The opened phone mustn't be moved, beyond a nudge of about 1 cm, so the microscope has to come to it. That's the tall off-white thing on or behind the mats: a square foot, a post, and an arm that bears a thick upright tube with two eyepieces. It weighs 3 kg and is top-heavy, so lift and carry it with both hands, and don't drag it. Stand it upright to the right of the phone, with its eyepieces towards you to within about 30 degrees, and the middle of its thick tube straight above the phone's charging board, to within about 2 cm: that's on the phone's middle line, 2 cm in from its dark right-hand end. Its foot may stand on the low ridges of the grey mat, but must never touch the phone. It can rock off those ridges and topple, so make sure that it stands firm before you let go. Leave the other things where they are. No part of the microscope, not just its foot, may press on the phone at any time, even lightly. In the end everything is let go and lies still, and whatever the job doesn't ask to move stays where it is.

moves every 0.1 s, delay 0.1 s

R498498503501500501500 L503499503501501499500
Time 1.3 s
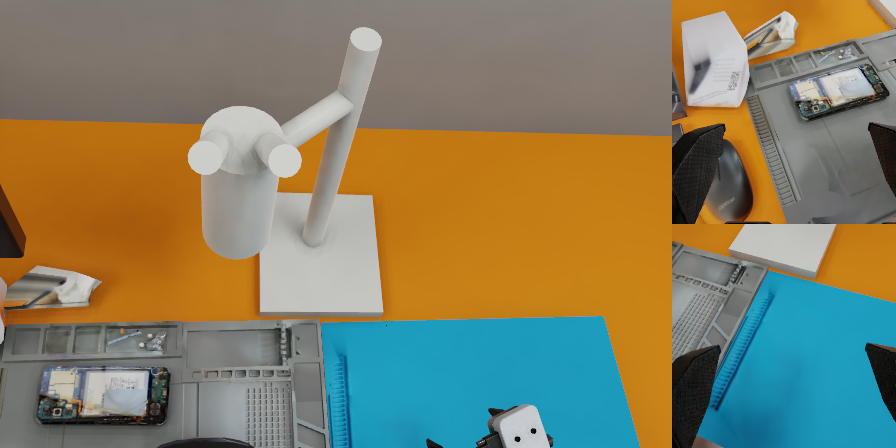C560 R568695298463561571590505543083e572688232 L430697288526555579596496471082e436695224

R496497507503500501500 L506497506503502498500
R491493515506500503500 L513494513506505496500
R488490521509501503500 L519491518509508494500
R484487529512501505500 L527488526512511491500e498508516
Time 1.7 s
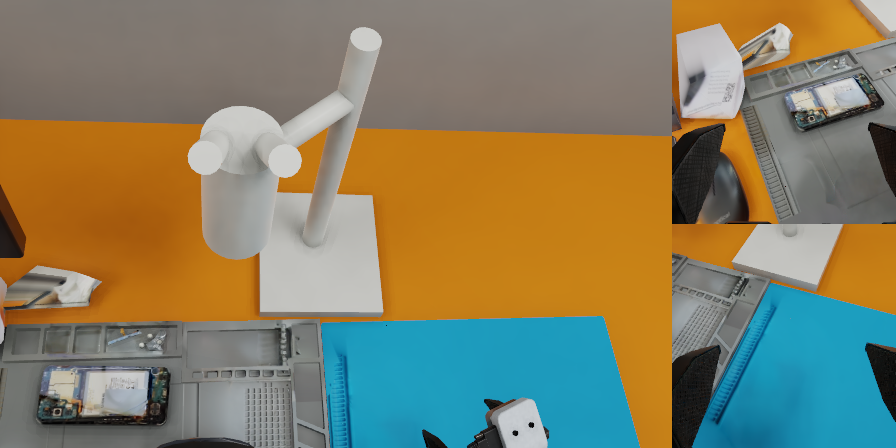C560 R565692303461554575590505543083e572691237 L433695292532548582594495466082e436696227

R481486534513502505500 L531486530514513490500e499509519
R478484540515502506500 L538484535516516488500
R475484543516502507500e490517534 L541482538518517487500
R473484546517501507500e486515532 L545483539518517486500
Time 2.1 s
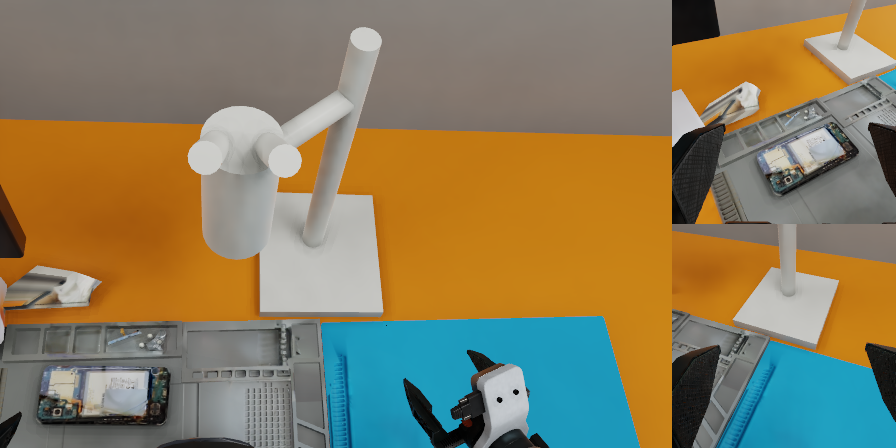C560 R560686315460537584591504542083e570697248 L443690302548530583588491453082e437700235

R470482549518500507500 L547483540519518487500
R470481552520501507500 L549484541519518487500
R472483553519502506500 L549485542519517488500
R473484553518502506500 L549487540517516489500
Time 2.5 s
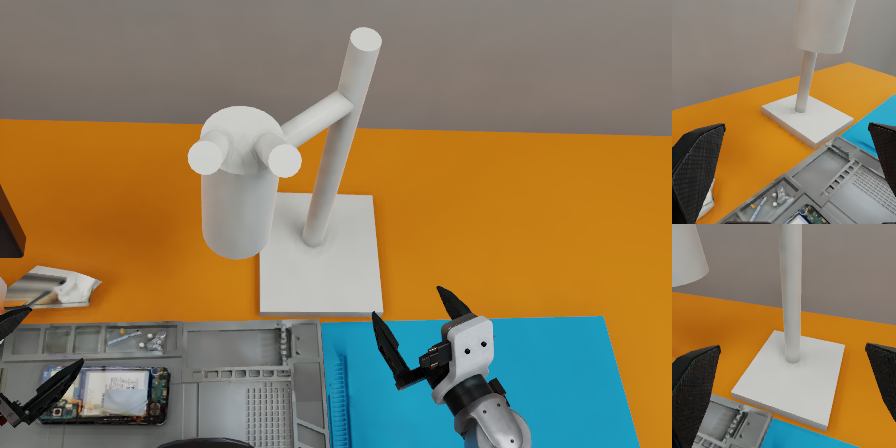C560 R549679334458510590591504542083e562702261 L461683319568496573573490432082e444707251

R472484552518501505500 L549488538517515491500
R474487548515501504500 L546490534515513492500
R475489545514501502500 L544491531514512493500
R479491538511501501500 L539493525510509496500
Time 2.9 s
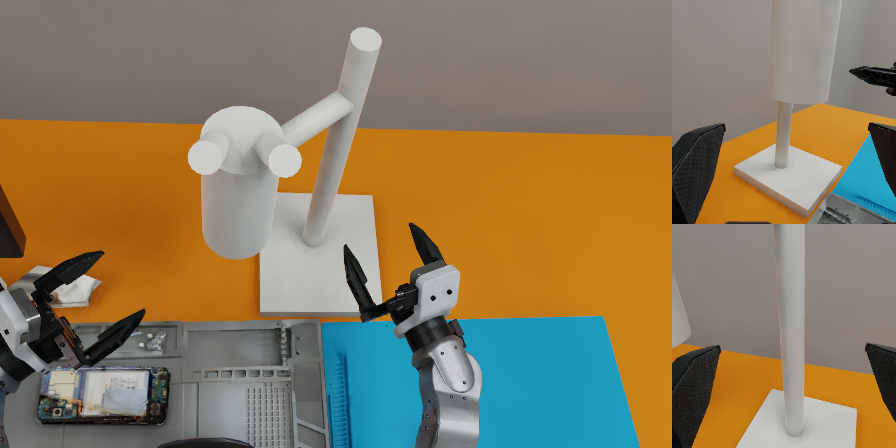C560 R541675351460491591591503541083e554704271 L475679332576476560561494421082e452708263

R481493533508500501500 L536495521508507498500
R485493523505500500500 L527495513505504500500
R488493516503500499500 L521495509504503500500
R491493508503500499500 L513494503503502501500
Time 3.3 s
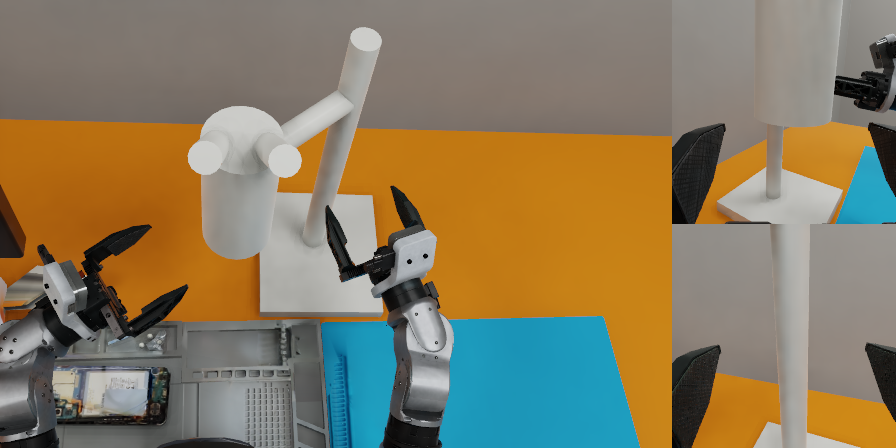C560 R537676360461487591592503540083e550703277 L483680338578471556557496418082e457707269

R493491503503499499500 L510493501503502501500
R494490500503499499500 L508492499503502501500
R494489500503499499500 L507491499503502500500
R494489500503499499500 L507491498503502500500
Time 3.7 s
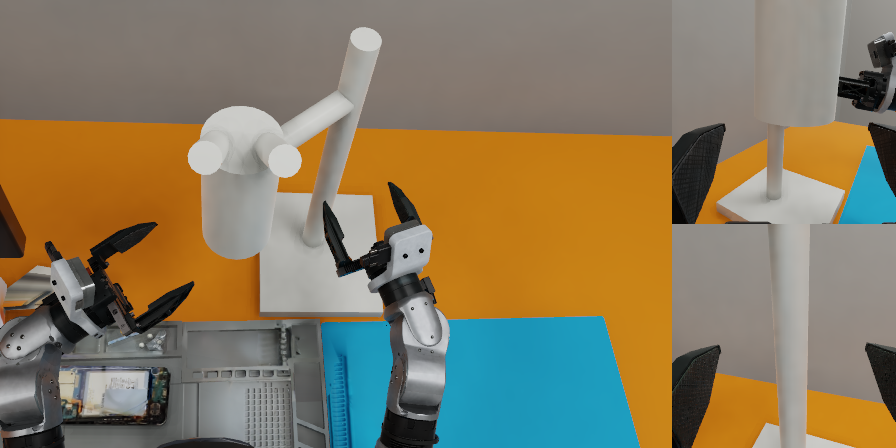C560 R537676361461487591592502540083e549702278 L485680339578472556557497418082e458707270

R494489500504499499500 L506491498503502500500
R495492499503499499500 L505493498503502500500
R497494499 L503495499
R498496500 L502497499
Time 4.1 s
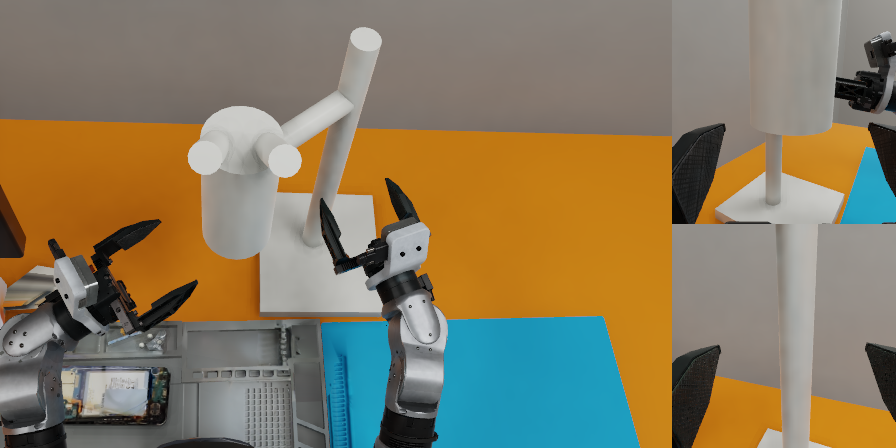C560 R535674361460485590591501541083e549702278 L486678338579471554556499417082e458706270

hold
hold
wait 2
R500501504 L503499503
R499501508 L506499506
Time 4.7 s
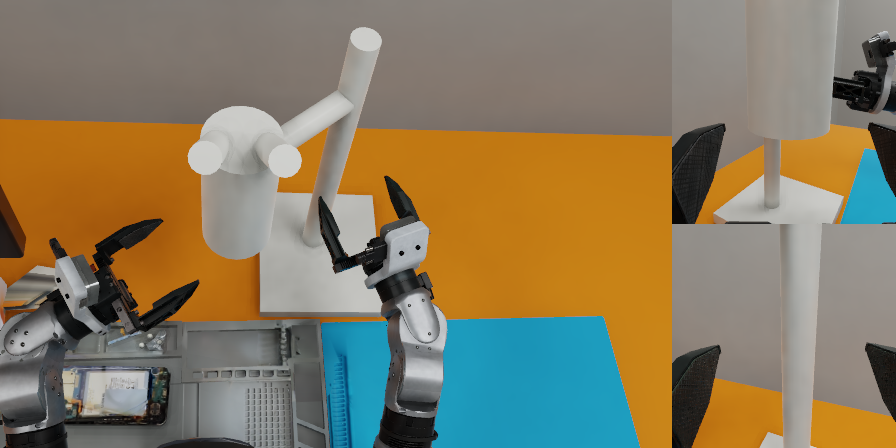C560 R535673361460485590591500541083e549702279 L486678338579470553556499417082e458706271

R497500515500501500491 L513499512
R495500520500501500491 L518501516
R493502525499501500489 L524502518
R491504527499500500493 L526503519
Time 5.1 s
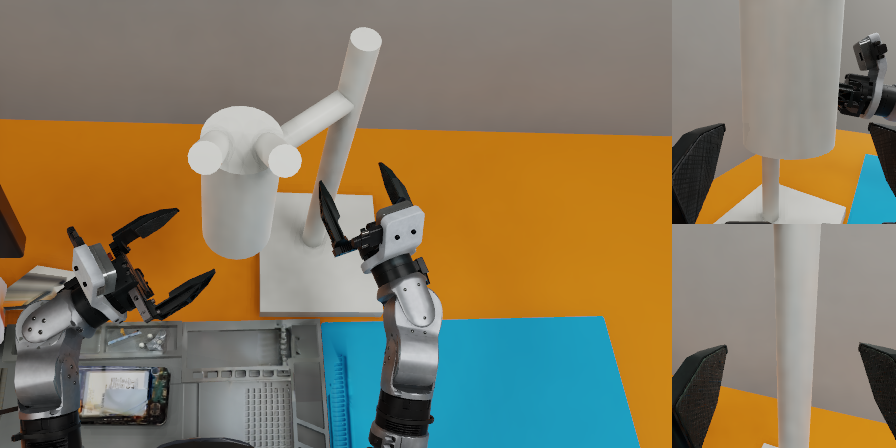C560 R534672367460484590592500540073e548699283 L491676342579469552555499416082e461705274

R490505525499500500491 L525504518
R490505523499500500494 L523504517
R491504518499500500491 L519505514
R492503515499500500494 L516504512
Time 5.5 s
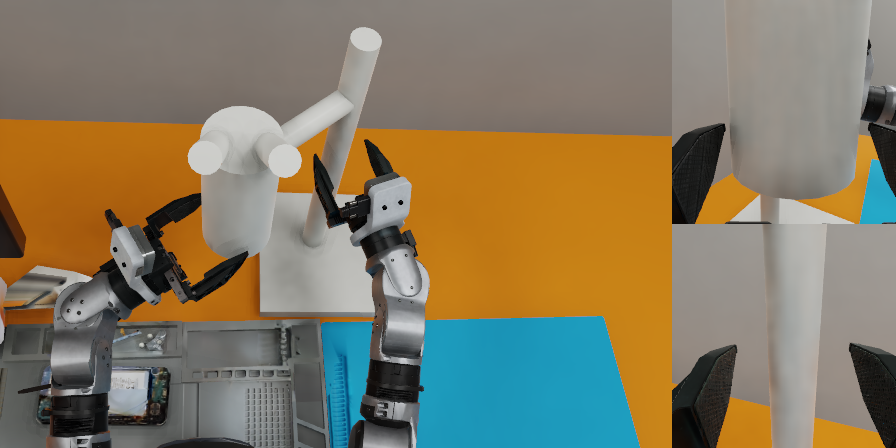C560 R531673375461485591592500540062e545694289 L500676348579469553556499417082e465702278

R494503511500499500491 L513503508
R494502508500499500494 L510502506
R496501504500499500494 L507502503
R496499501 L504501502
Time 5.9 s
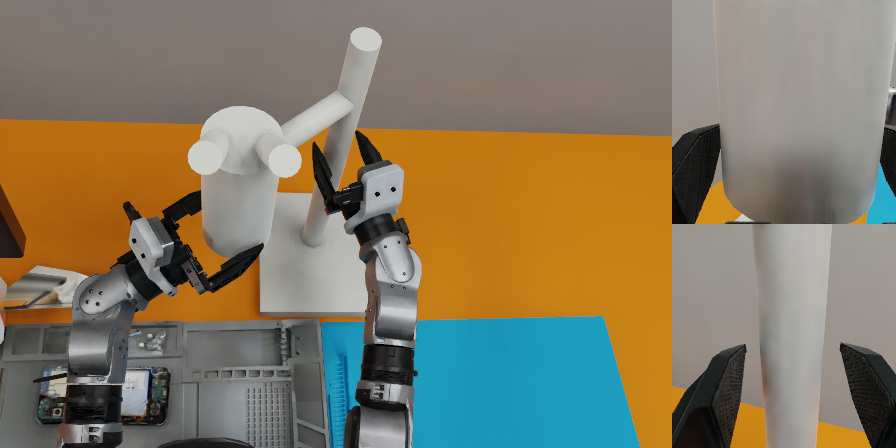C560 R530674379461486591592500539052e544691291 L503677350579470554556499417082e467700280

R496498500 L503501501
R496497500 L502500500
R496497500
R496497500
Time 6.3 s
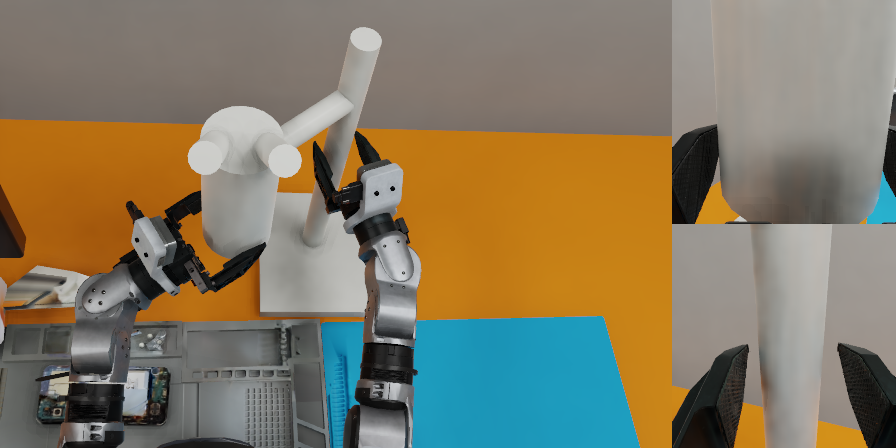C560 R530674379461486591592500539050e544691292 L504677351579470554556498417082e467700280

R497498499501499500460 L502500500500500501460
R498499499501499501460 L502500500500500501460
R499499500500499501465 L502499499500501501460
R498499499500499500469 L501499499500501501460
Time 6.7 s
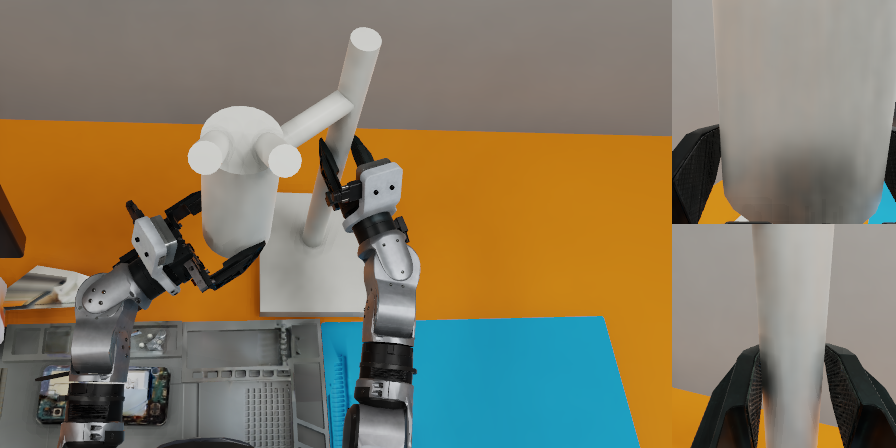C560 R530674379462486591592500539032e544691292 L504677351579470554556499417080e467700280

R498499499500499500469 L502499499500501500460
R498499499500499500469
hold
hold
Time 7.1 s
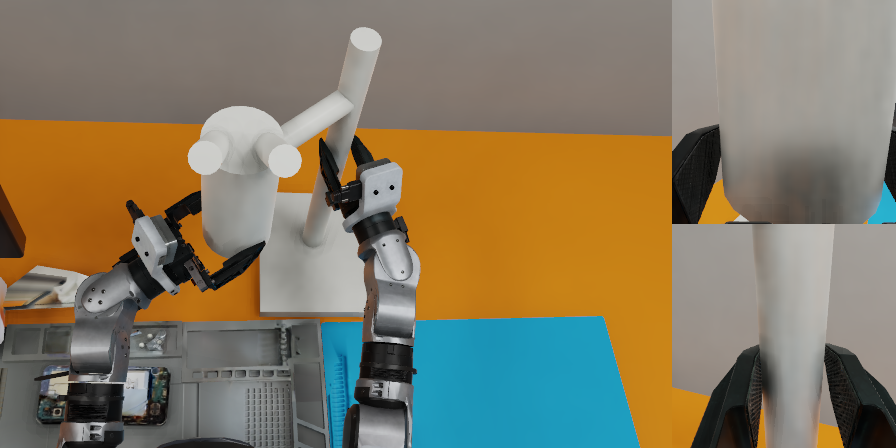C560 R530674379462486591592500539032e544691292 L504677351579471554556499417080e467700280

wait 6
R499495500 L500496500
R498491500 L500492500
R499482500 L499483500
R499473499 L499474500
R499463499 L499463500502499498490
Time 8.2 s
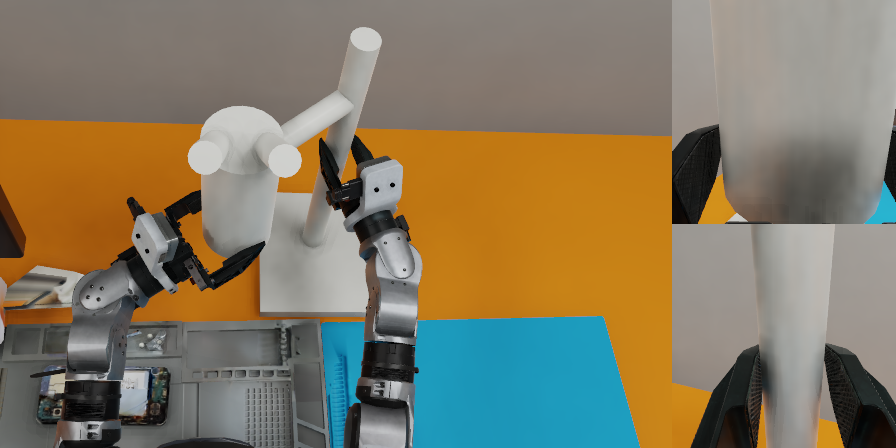C560 R530674380461491591592501540032e544690292 L504677351581476554555498417080e466699281

R499452499506500502490 L499453499504499496490
R499444498509500502490 L499446498507499495490
R498437497511500502490 L498442497509499494490
R494437492513499502490 L494443493511499493490
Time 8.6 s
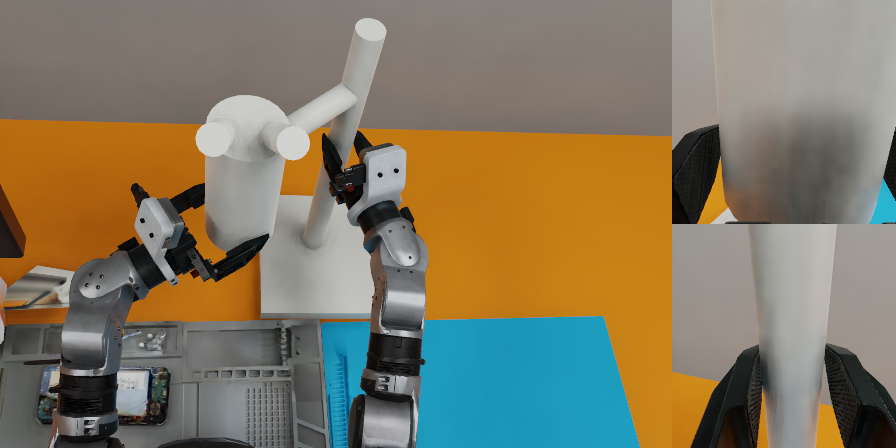C560 R530673381462499592592504538032e545688294 L505674352581483556555493417081e466698283

R491437488515498502490 L491446489513499494490
R485442479516498502490 L486454480513499494490
R481449473516498503490 L482459473513499494490
R476453465516498503490 L478463465513499494490
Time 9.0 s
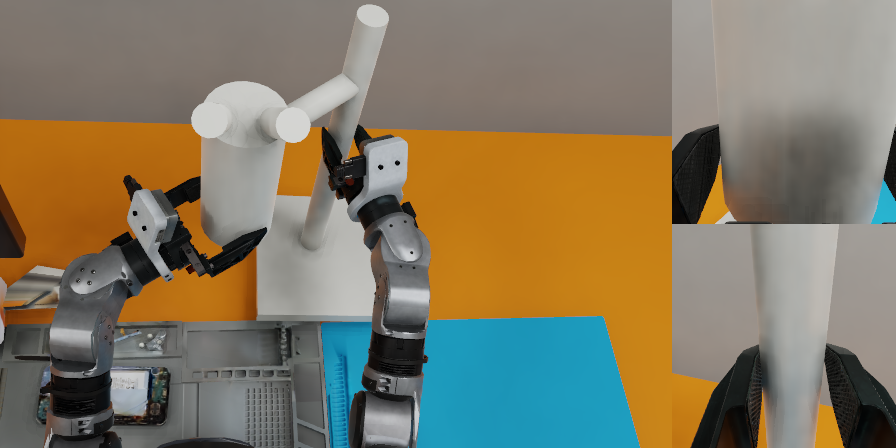C560 R528667377462500593593504538032e544688293 L502668348581482556556493417080e464698282

R475455460515499502490 L475465461512500494490
R474457456515499502490 L473468458512500494490
R473458454516499502490 L472470455513500495490
R473463455515499502490 L473474456513500495490
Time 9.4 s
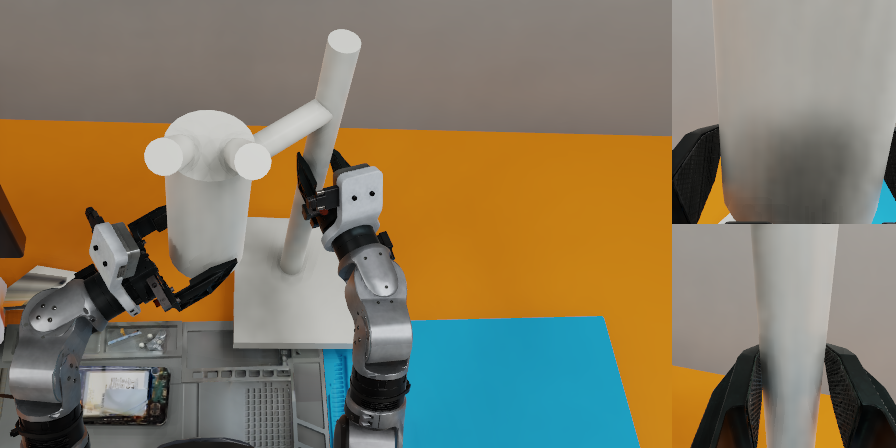C560 R520666365463499593593503537032e540695289 L494667336581480556555492417080e460703276

R474468456514499502490 L474478457512500496490
R477472460514499502490 L476481461511500496490
R479474463513499502490 L479483464511500497490
R484475472513499502490 L484483472511500497490
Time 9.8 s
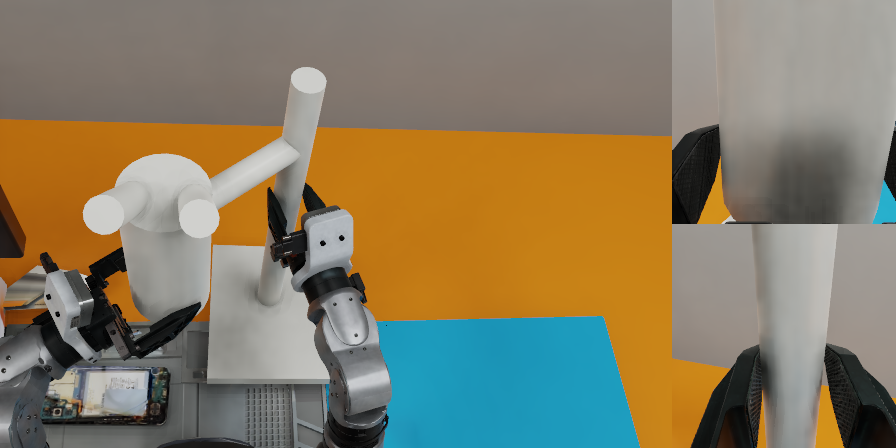C560 R513666354463497593593503537032e537700284 L487667326580478555555491417080e457706270

R489474479512500503490 L488483478511500497490
R494474487512500503490 L493482487511500498490
R497475492510500503490 L495482491510500498490
R498475494510499503490 L497483494510499498490
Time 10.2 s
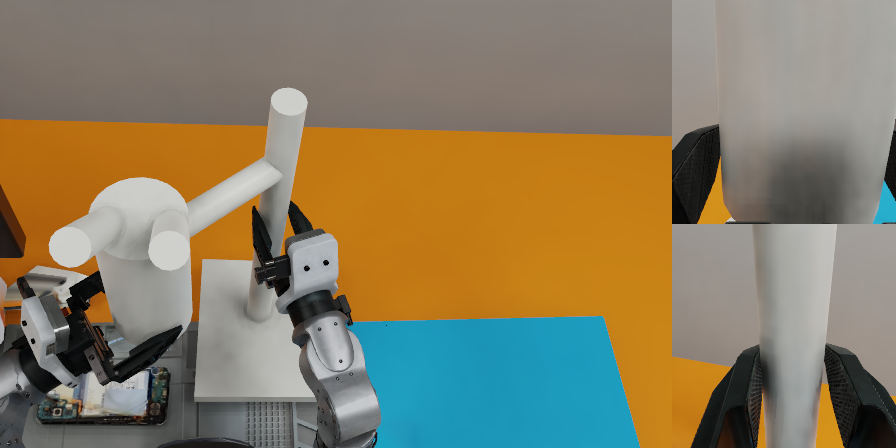C560 R510665349463495593593502537032e535702282 L484667321580476555554492417080e455708267

R499476495510499503490 L497483494510499498490
R499476495510500503490 L497483494510499498490
R499475495510500503490 L497483494510499499490
R500477496509500503490 L498484495509499499490
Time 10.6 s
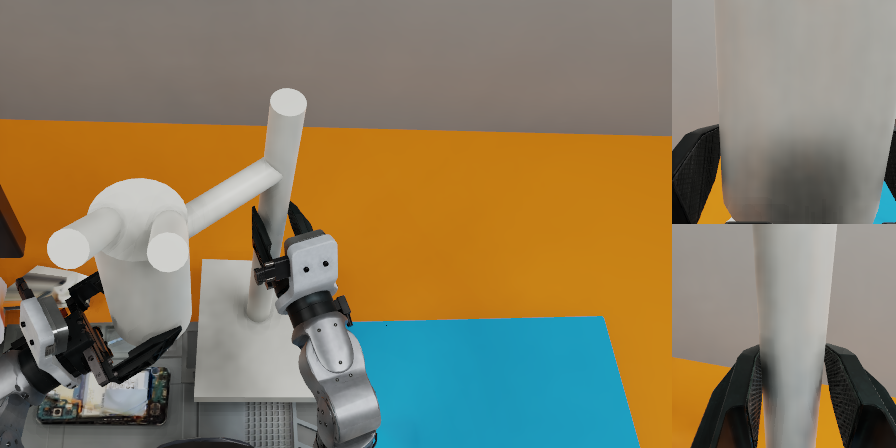C560 R510664348463493593593501538032e535702282 L484666320580475555555493417080e455708267

R500484497506500502490 L499489497506500499490
R500493499503500501490 L500495499
hold
hold
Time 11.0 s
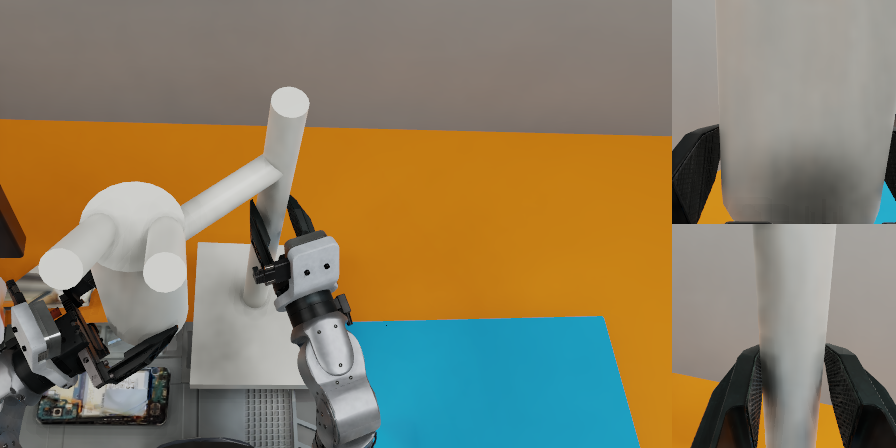C560 R510659347462486592592500538032e534701282 L483663319579471553555499417080e455707267

hold
R500502499 L500503499
R499504498 L499505497
R497508495 L497509494
R496511492500500499490 L495512492499500499490
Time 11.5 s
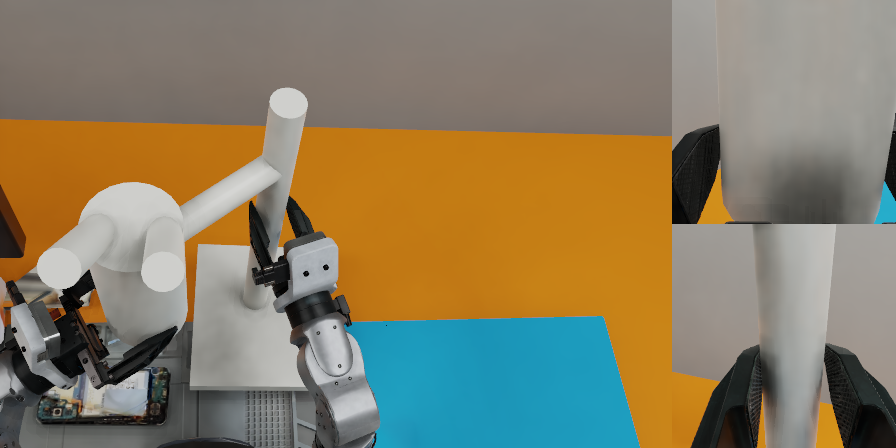C560 R509660347462487592592500538032e535702281 L483664319579471553555498417080e455708266

R495513492 L495515491
R495513492500500498490 L496516492
R497514494 L497517494
R499515496 L499517496
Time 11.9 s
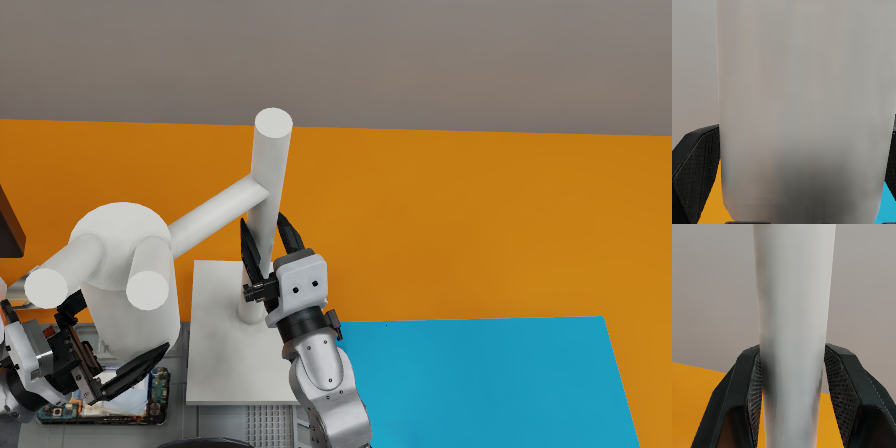C560 R507666344461488591592499539032e535705276 L481669316579470554555496417080e456710260

R499514498 L500516498
R499513499 L501514499
R500511500 L501513500
R501510500 L501512501
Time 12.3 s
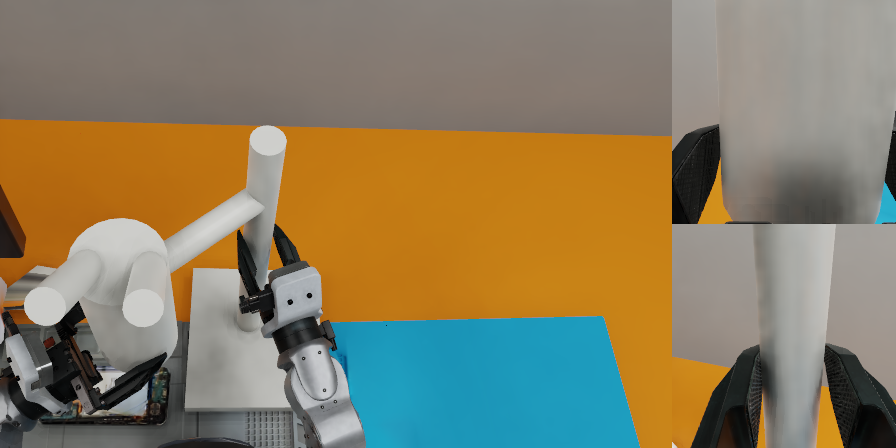C560 R507670344461488591592499539032e536707272 L481673316579469553555497417080e458711256

R501510501 L500512502498500501490
R501512501 L500514502496499501490
R501514502496501498490 L500516503493498501490
R501517503493501497490 L500519504490497502490
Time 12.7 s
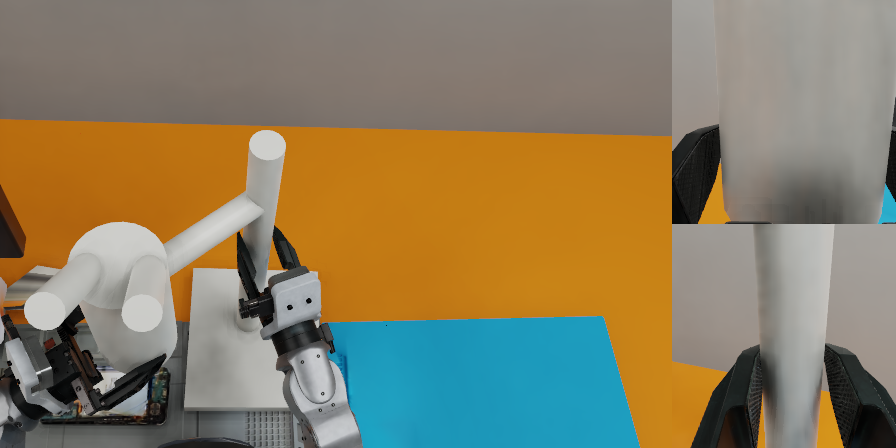C560 R507671343462484591592499539032e537708271 L480674316578466552555499417080e459712256

R501519504490501496490 L499521505487496503490
R501520504489501496490 L499523505484496503490
R501520503490501496490 L498522505485496503490
R502519502491501497490 L498522505486498502490
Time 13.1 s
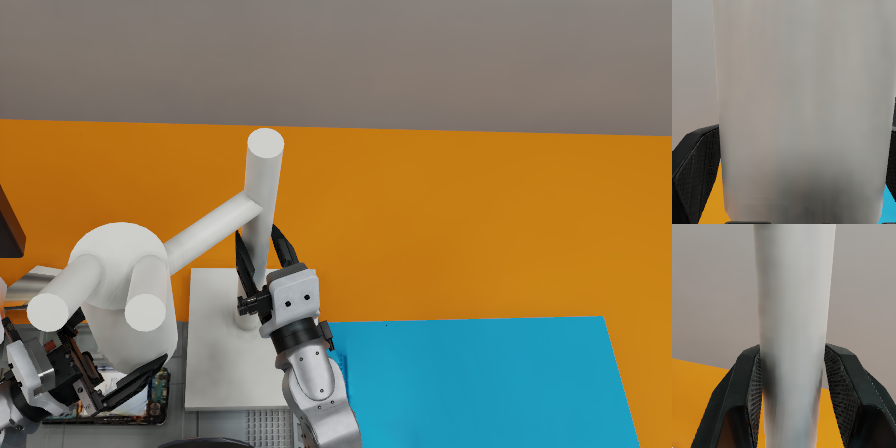C560 R506671344461487591592499539032e537707272 L481674316578468555557499418080e459712255

R502519502492501497490 L498522505487498501490
R502519502492501497490 L498522505487498501490
R502519502493501498490 L498522505487498501490
R502518502493501498490 L498522505487498501490
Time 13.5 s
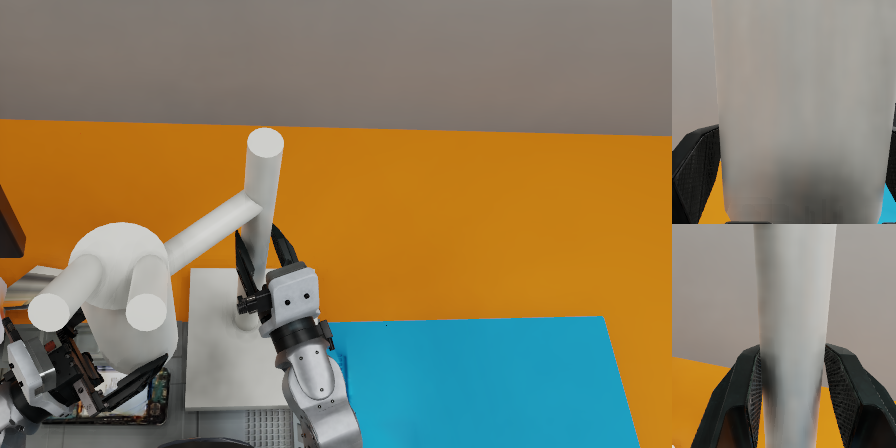C560 R506671344461487591592499539032e536707272 L481674315578469555558499418080e459712255

R502517502493501498490 L498521505488498501490
R502517502493501498490 L498521505488498501490
R502517502494501497540 L498520505489498501514
R502517502494501498540 L498518504490499500500
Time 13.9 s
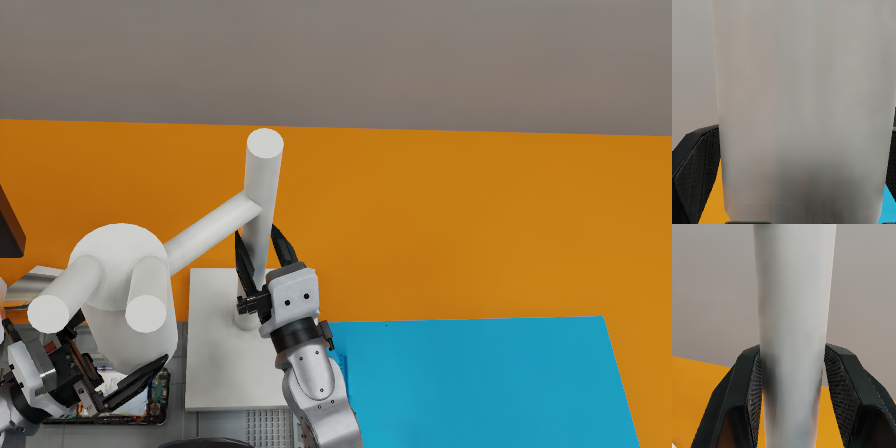C560 R506671344461488591592499539037e536707272 L481674316577469556558499419080e459712255

R501513502495501498540 L498516503491500500500
R500506501498500499525 L498506502497499500500
R500501500500500500510 L499501501499499500500
R500498500 L499499501500499500500
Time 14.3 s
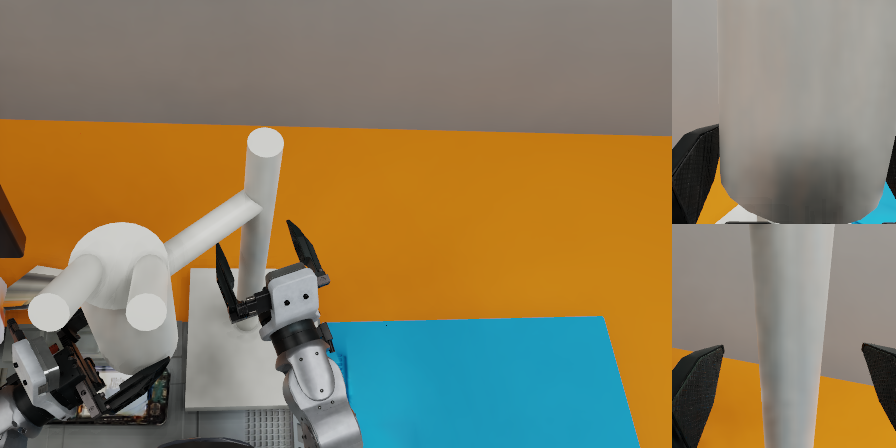C560 R506674344461491592592499539080e537707271 L481677316578473557557494418081e459712254

R499497500 L499498501501499500500
R499497500501500500500 L500497500502500500500
R500498500
hold
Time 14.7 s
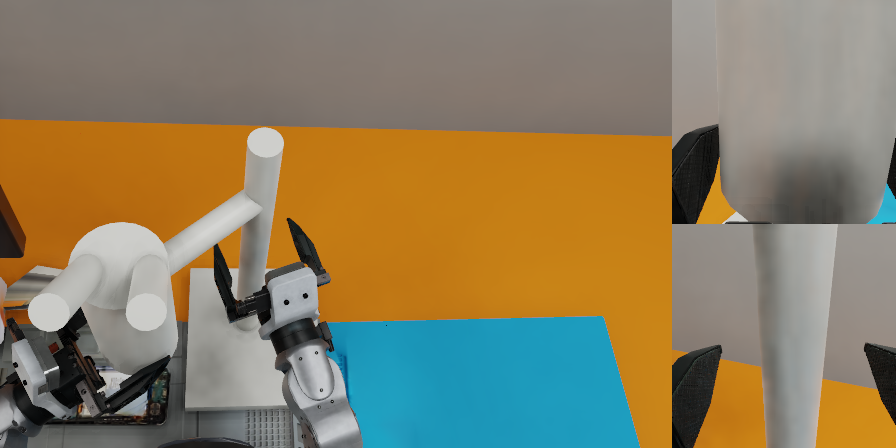C560 R506672344461490592592499539081e536707272 L481676316577471556558496419081e459712254

hold
L499502501
L499502501
hold
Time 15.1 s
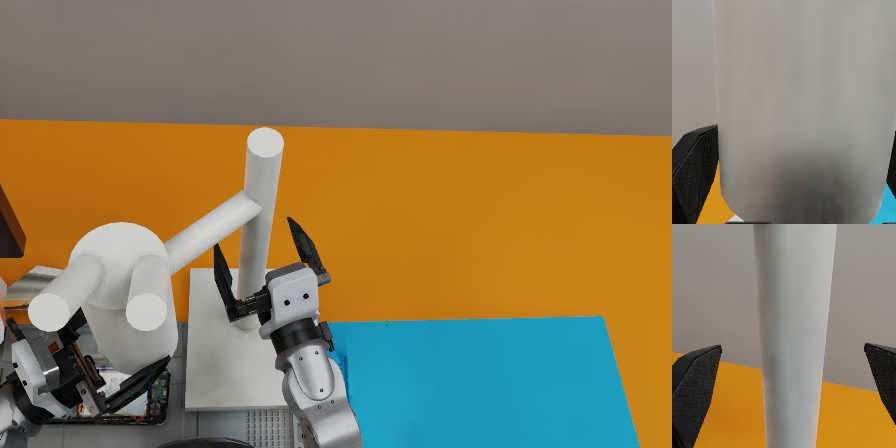C560 R506672344461490592592499539081e536707272 L481676316578471556558496418081e459712254

hold
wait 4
R501501496 L500505500
R503502492 L500510499
R506504484 L498520497
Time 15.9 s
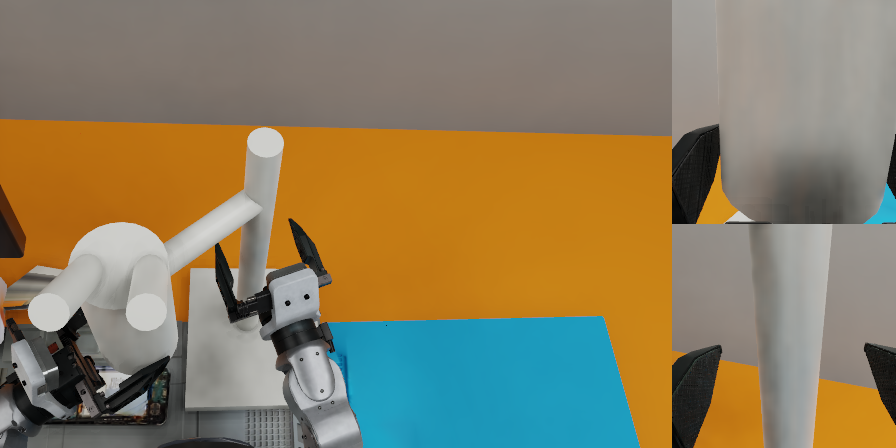C560 R507673344462490592592499538081e537708270 L481677316577471556557495418082e459712253

R508507478 L497528496
R508511474 L489529491
R507512474503499501500 L483526486502500501500
R506513476504498501500 L476517482503500501500
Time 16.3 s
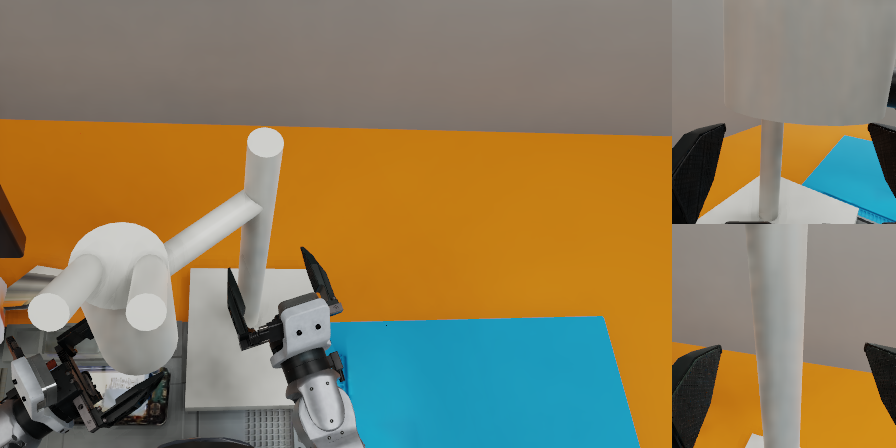C560 R511678337464492593593500536081e540710262 L478686314577472557558494419082e460713248

R504512478505497502500 L474508480505501500500e481496482
R502508483505497502500 L478501484504501500500e479495484
R500506489504498501500 L484498487504501499500
R499501494503498500500 L492496493503501498500
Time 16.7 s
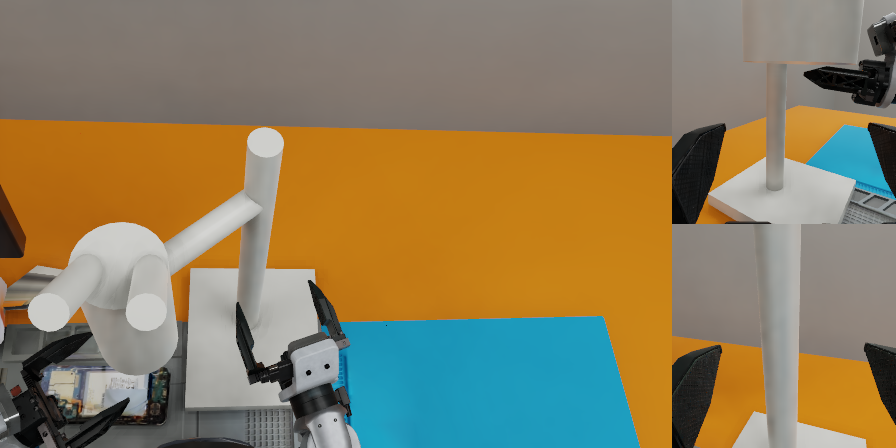C560 R514684330464488592593500537081e543711249 L470690308578471556558498418082e456712243

R498500497 L496498496
R498500498 L498499498
R499501498 L499499498
R499500498 L499499498
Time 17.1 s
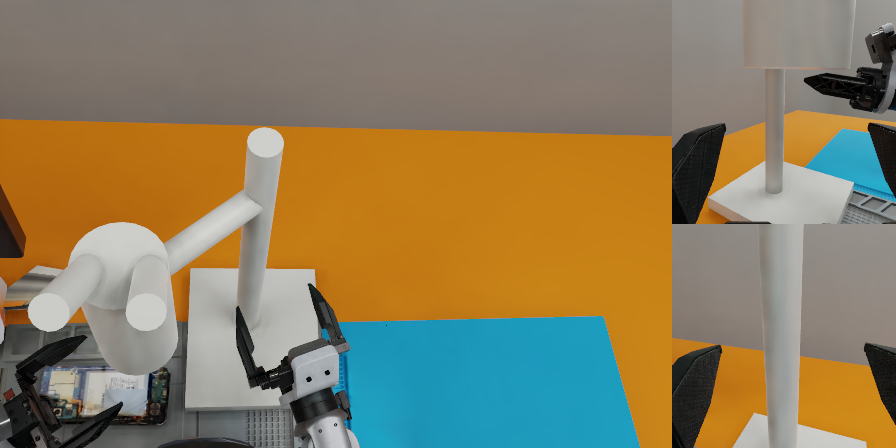C560 R514684330463487592593499537081e544710248 L469690307578469555557498418082e455712242

R499500498 L499499498
hold
hold
hold
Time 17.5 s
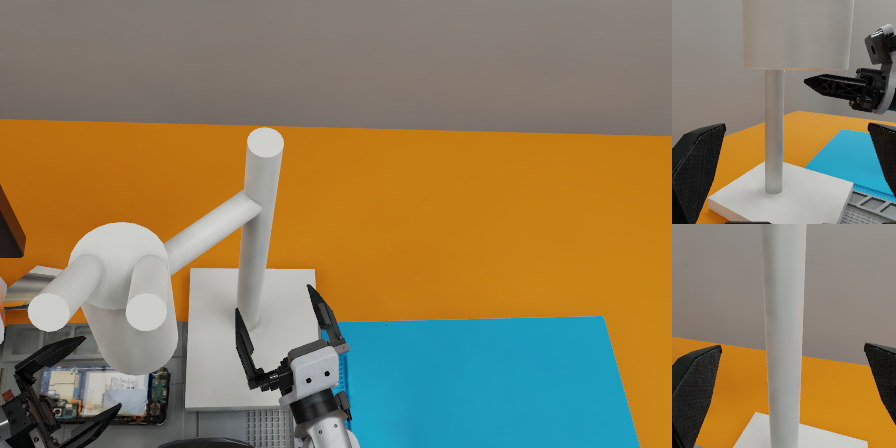C560 R513684329462487592593499538081e544710247 L469690307578469555557498418082e455711242

hold
hold
hold
hold
